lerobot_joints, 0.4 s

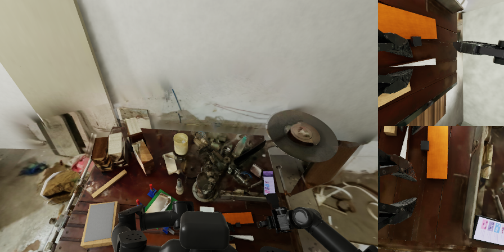R joints -73 -102 85 -133 -124 53 -41, 261 -366 74, 20 3 -98, 14 -99 -1, 39. L joints -39 30 -79 -118 32 34 -19, 212 -201 28, -13 -86 -49, -99 12 5, 28. Camera -92 34 1226, 68 4 -74, 7 -100 1
{"right_j1.pos": -72.6, "right_j2.pos": -102.2, "right_j3.pos": 85.2, "right_j4.pos": -133.0, "right_j5.pos": -124.5, "right_j6.pos": 53.2, "right_j7.pos": -40.6, "right_grip.pos": 41, "left_j1.pos": -38.5, "left_j2.pos": 30.0, "left_j3.pos": -78.6, "left_j4.pos": -117.7, "left_j5.pos": 32.4, "left_j6.pos": 34.0, "left_j7.pos": -19.3, "left_grip.pos": 29}

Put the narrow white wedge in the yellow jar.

{"right_j1.pos": -72.6, "right_j2.pos": -102.2, "right_j3.pos": 85.2, "right_j4.pos": -133.0, "right_j5.pos": -124.5, "right_j6.pos": 53.2, "right_j7.pos": -40.6, "right_grip.pos": 42, "left_j1.pos": -37.9, "left_j2.pos": 27.8, "left_j3.pos": -79.9, "left_j4.pos": -114.6, "left_j5.pos": 30.9, "left_j6.pos": 32.8, "left_j7.pos": -19.2, "left_grip.pos": 0}
